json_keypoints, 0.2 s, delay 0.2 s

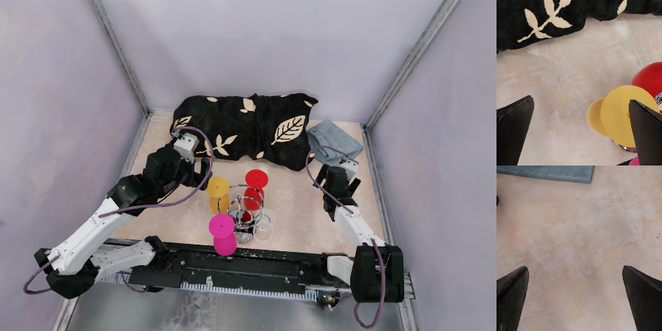R 324 -338 113, 76 -34 -55, -43 -90 -4, 89. L 235 158 317, 82 -34 -46, -36 -93 3, 89. Camera -179 -30 1000, 54 3 -84, 8 -100 1
{"right": {"points": [232.9, -297.7, 179.3, 347.6, -289.3, 115.0, 300.6, -387.6, 110.7]}, "left": {"points": [136.1, 198.9, 371.7, 215.0, 107.8, 318.8, 254.5, 208.8, 315.0]}}

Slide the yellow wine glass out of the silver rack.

{"left": {"points": [95.3, 181.0, 375.7, 163.5, 90.0, 309.3, 209.7, 188.1, 310.9]}}
